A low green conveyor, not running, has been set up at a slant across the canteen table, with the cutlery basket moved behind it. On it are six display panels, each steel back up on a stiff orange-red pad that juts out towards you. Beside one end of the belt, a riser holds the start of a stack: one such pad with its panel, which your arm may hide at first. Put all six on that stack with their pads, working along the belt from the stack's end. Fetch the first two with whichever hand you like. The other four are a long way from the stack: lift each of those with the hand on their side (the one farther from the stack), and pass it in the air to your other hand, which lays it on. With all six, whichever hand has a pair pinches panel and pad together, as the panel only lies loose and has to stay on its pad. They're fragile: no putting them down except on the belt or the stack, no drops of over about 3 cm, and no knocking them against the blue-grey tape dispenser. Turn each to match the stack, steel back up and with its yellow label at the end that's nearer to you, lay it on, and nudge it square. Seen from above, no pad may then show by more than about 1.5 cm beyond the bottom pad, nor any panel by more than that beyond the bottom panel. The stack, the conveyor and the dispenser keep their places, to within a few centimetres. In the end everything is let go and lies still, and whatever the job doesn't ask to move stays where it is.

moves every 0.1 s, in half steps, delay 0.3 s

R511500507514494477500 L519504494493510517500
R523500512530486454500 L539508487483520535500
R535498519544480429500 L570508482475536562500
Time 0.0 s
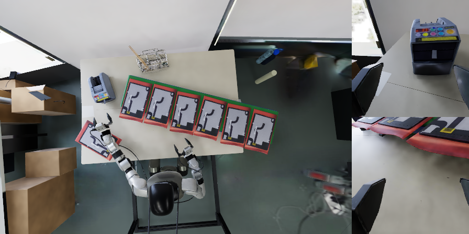C587 R504776223446528579584522550084e539765141 L373768263462512592593508537083e416757184

R540494521551478418500 L588506479473544578500
R543494520552480410500 L600504480475550588500
R541492519550482408500 L606502481478552591500
R539490519546486405500 L606504481482552593500
R539488517544490405500 L606510481486552593500
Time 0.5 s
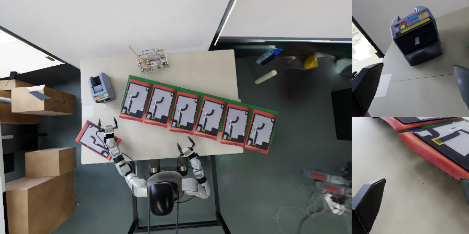C587 R509775226448530580576473559084e545762143 L383772257477516596588546513083e414760175

R537484515538492405500 L606510483490554594500
R537480515534496405500 L604512483494554594500
R533480513527500414500 L586512483498544578500
R529480512522502424500 L567512486501534562500
R519484508514502453500 L533504493501518536500
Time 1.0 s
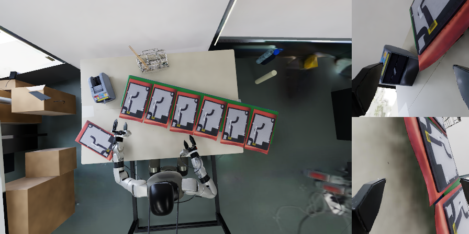C587 R516775229462536585529417548084e553755147 L403773253505523597535591477083e409758165

R512488505508502477500 L506498497503506516500
R506494502503502492500 L490496501
R504494502 L486492501
R504492504 L486494501
R504492504 L484494503
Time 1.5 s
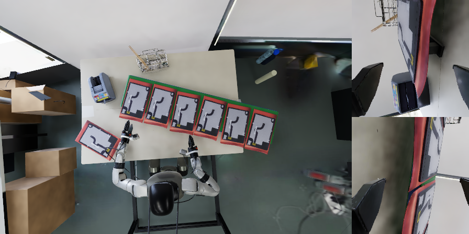C587 R519773230477539589494408539084e556753151 L415774252518528594496596473083e407756164

R504494504 L484494503
R504496502 L488496501
L494496501
hold
hold
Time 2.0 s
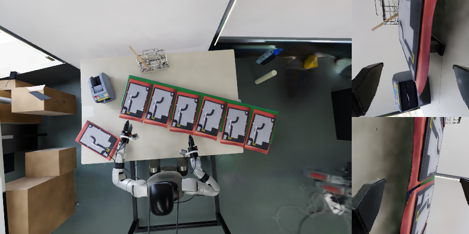C587 R519773230478539589493408539084e556753151 L414774252517527595497596473083e407756164

hold
L503506512508500499500
L506512525518500498500
L509524535524500496486
L513532537524502496486
L512530545520502498475
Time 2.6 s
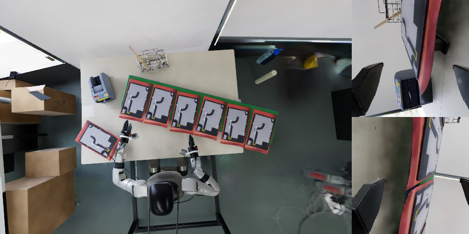C587 R520773230478539589493408538084e557753151 L413773253516523596498597478083e408756165

L514528549516502499482
L516524551510502501473
L516524551506502500482
L511520531502504500460
L509518511498504500462
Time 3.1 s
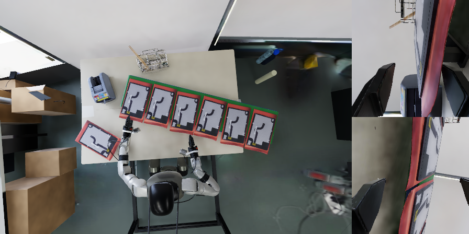C587 R520773230478539589493408538084e557753151 L415776264515503599501600497050e414760176

L508512499498504502476
L512502501500504500494
L513480487500502500494
L512458473502500500494
L510450427504492498494
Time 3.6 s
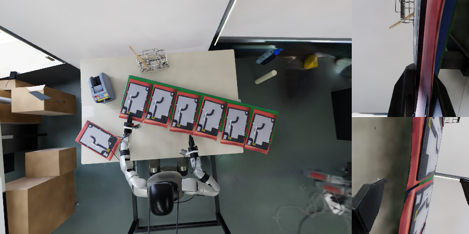C587 R520772230478539589493408538084e557753151 L415778269515501599500600499007e417760182

L505452392506486499494
L499450367508478499494
L495450363508472499494
L485452368510462501494
L474454377512452503494
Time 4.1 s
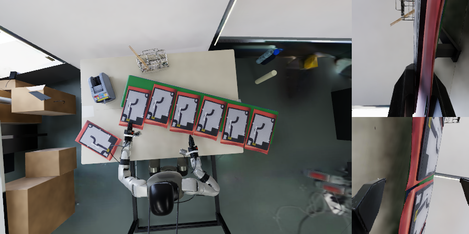C587 R520772230478539589493408538084e557753151 L415776253510504599500600496007e414763165

L464456399512444503494
L461460412512440505494
L457466434509440507494
L458478444504440504494
L454482454504440504494
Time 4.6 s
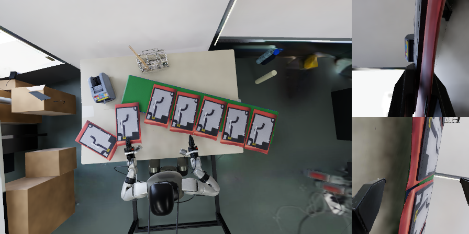C587 R520772230478539589493408538084e557753151 L411773224475504597503600497007e419763139

L452486456504438504494
L441492463501440506494
L432500468500444506494
L420506473498448506494
L410508474500446504494
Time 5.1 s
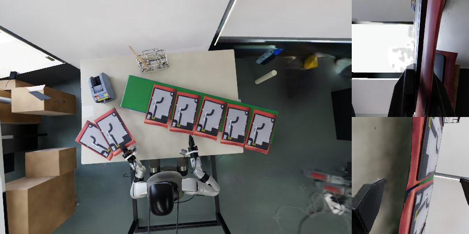C587 R520772230478539589493408538084e557753151 L401770213434502575503600500007e431771141

L413510479500450504494
L421510481498456504494
L453508486498474504494
L481502490498488504494
L500494496500498506494
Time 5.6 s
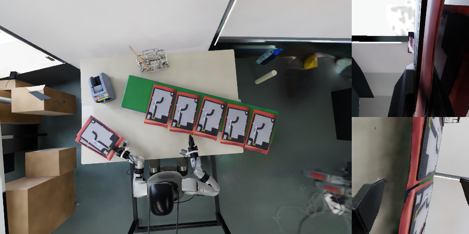C587 R520772230478539589493408538084e557753151 L385772210410503545503600501007e433775153

L506490502501502506494
L506488502501502506494
L506488502501502506494
L506490502501502506494
L506490502
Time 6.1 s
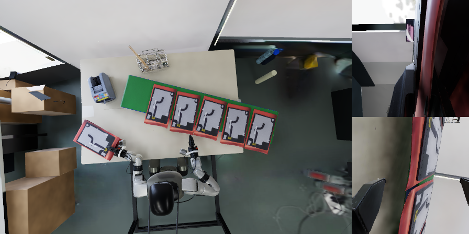C587 R520772230478539589493408538084e557753151 L381774208407504536504600499007e433775157

L504496502
hold
hold
hold
hold
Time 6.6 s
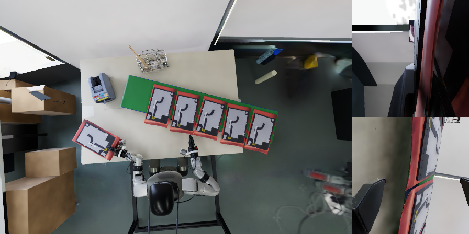C587 R520772230478539589493408538084e557753151 L381773208407501537501600500007e433775156

L500508496498500498494
L501516492498500496494
L499522490497498494506
L499524490499498492500
L495510494495498486514
L494502496492498477513
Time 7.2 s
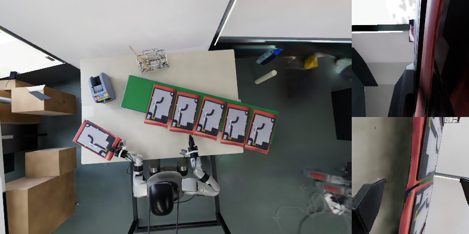C587 R520772230478539589493408538084e557753151 L382774207407502536502600499007e433775156

L494490498489500467520
L500490500485502461513
L529492488489508467510
L556496477492514477500
L581500469495524488500
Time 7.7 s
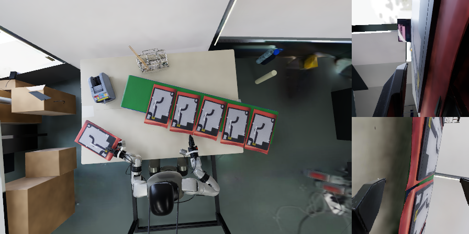C587 R520772230478539589493408538084e557753151 L381774207408517536516599493027e431774155

L593500474497534492500
L591492490498552496500
L586478507502570498500e497452397
L586492529500584496500e452428402
L589506540501586490500
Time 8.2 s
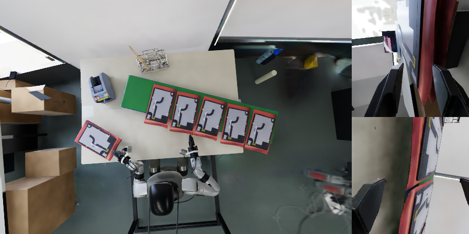C587 R520772230478539589493408538084e557753151 L394773200418530548526595484034e433773144

L592524556507586493500
L591538562511582493500
L598552578516578495505
L601562589516574497505
L612558596516568495500
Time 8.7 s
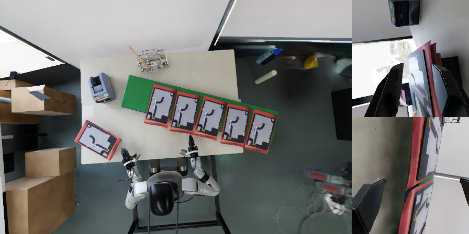C587 R520772230478539589493408538084e557753151 L409770208459524588508597477034e425760129

L621554592512564495500
L627536589508554495500
L627524585504548494500
L607516567500536494500
L586516553496528496500
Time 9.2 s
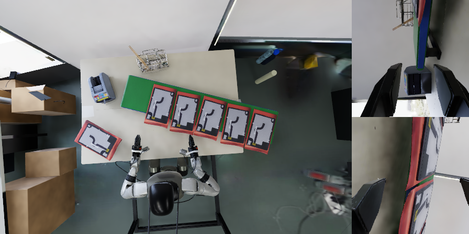C587 R520772230478539589493408538084e557753151 L432776232512504599498600496038e418764144

L544518528494514498500
L517518511492506497500
L498516502492500497500
L496508502494498498500
L494506503494498498500
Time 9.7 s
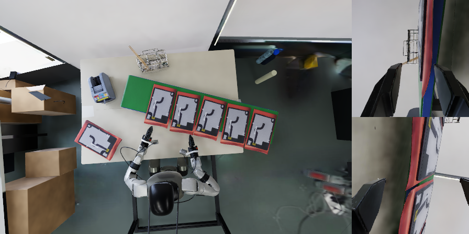C587 R520772230478539589493408538084e557753151 L451777246536498593499600502038e421770162

L494504503494498498500
L496504502
L496500502
L496498502
hold
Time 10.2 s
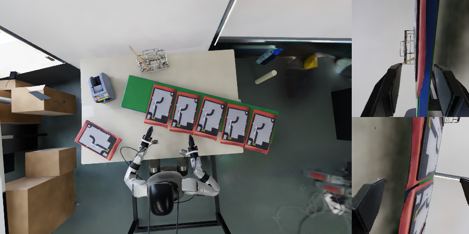C587 R520772230478539589493408538084e557753151 L451778246537501593499600500038e421770162

hold
hold
hold
L508500521
L515500541
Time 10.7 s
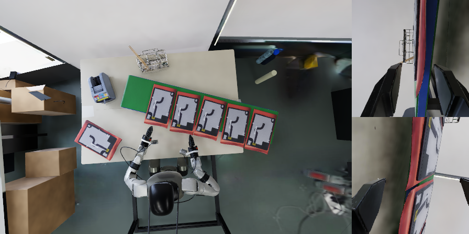C587 R520772230478539589493408538084e557753151 L451778246536501593500600499038e421770162

L521506558500498500500
L525514562
L525516558496500500492
L522514552498502502492
L516512529498502500465
L509508511498500500469
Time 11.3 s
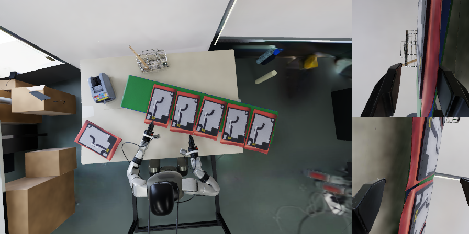C587 R520772230478539589493408538084e557753151 L454777257535499594501600500037e425770171

L506502500498500500483
L506496500500502500494
L497476492502498500494
L487454483504492498494
L452446454506474499494
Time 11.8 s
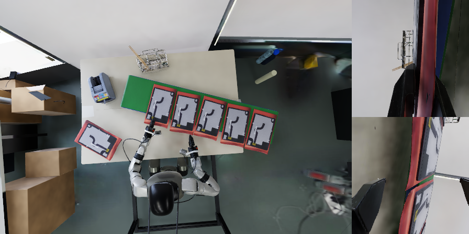C587 R520772230478539589493408538084e557753151 L456778262535501594500600499007e427770176

L421444431508460499494
L395446415510446501494
L385446410512442503494
L381446410514440505494
L381448410514440505494
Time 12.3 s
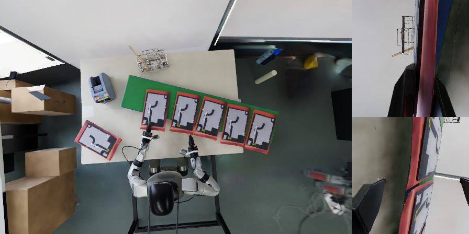C587 R520772230478539589493408538084e557753151 L447775251520505598502600495007e426772165

L379454414512438505494
L377460415510438505494
L374464421510438505494
L372466423510438505494
L370474425507438507494
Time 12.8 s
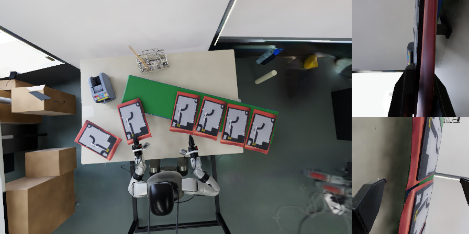C587 R520772230478539589493408538084e557753151 L422771229474505596502600496007e427771145

L368480427505438506494
L375492437503444506494
L382504448501450506494
L401512462500460504494
L412512469500466506494
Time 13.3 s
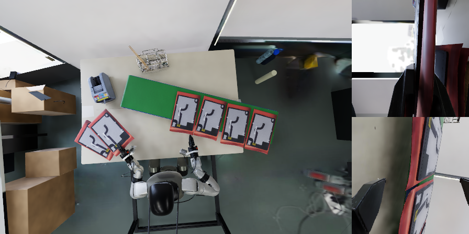C587 R520772230478539589493408538084e557753151 L396768212434503575503600499007e430770139

L446504479501480506494
L473496488501490508494
L492488495501498510494
L498486498501500508494
L498486500501500508494
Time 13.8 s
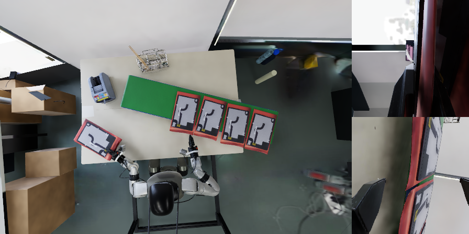C587 R520772230478539589493408538084e557753151 L380772206417505556505600499007e429771143

L500486500501500508494
L500486500501500508494
L500490500500500506494
L500494500
hold
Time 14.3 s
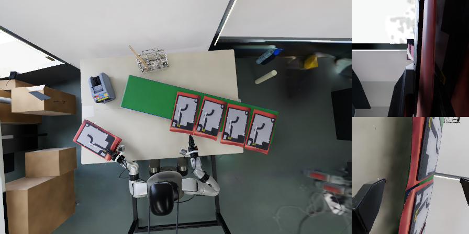C587 R520772230478539589493408538084e557753151 L379771205417503556504600500007e429771143

hold
hold
hold
R497506512514500503500 L500510498
R496512524526500506500 L499518494498500496494
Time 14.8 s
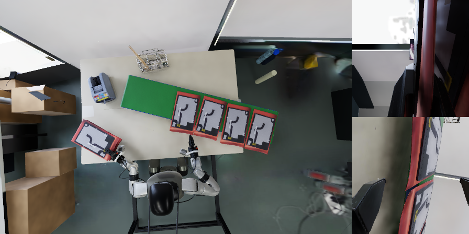C587 R520772230478539589493408538084e556753151 L379770205417501556501600500007e429771143

R493520534534498507486 L497526492497498494506
R491520535538496505486 L497530490497496492500
R488522545536498505475 L495516492491496485514
R485520555534498505482 L494504496488498477514
R483516563524498504474 L496492498481500468522
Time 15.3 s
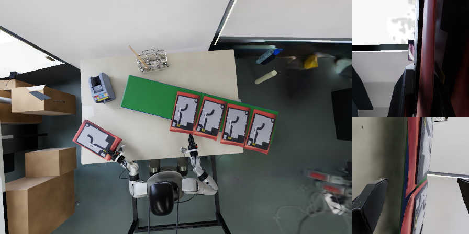C587 R520774235478524594497403524074e554757153 L379772205417503556503600498007e428771142

R483514563516498501482 L500492494477498462514
R489510539506498502460 L530494474482502470508
R495506518502498502463 L558502457490504481500
R496500504500498502477 L581508449495508490500
R496498502500500500494 L588506451499512494500
